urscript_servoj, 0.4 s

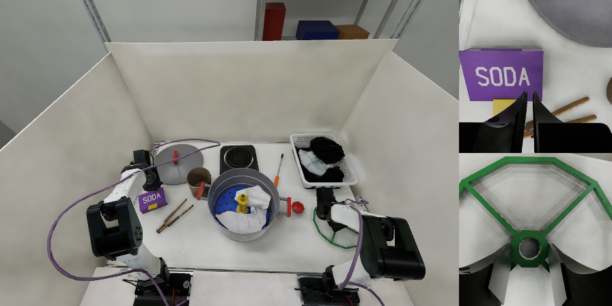R joints -4 90 35 -18 51 67, 252 -432 28, 14 -78 -61, -98 -18 1, 42. L joints 15 98 72 -36 -4 -8, 367 415 105, 41 19 -89, 42 -91 0, 5. Camera -75 35 873, 65 4 -76, 3 -100 -2
servoj([-0.0639, 1.5751, 0.6148, -0.3059, 0.8871, 1.1742]) # right
rq_move(130) # right
servoj([0.2591, 1.7145, 1.2495, -0.6362, -0.0765, -0.1473]) # left
rq_move(239) # left

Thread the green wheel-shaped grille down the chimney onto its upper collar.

servoj([-0.0600, 1.4805, 0.6780, -0.4540, 0.8966, 1.1758]) # right
rq_move(166) # right
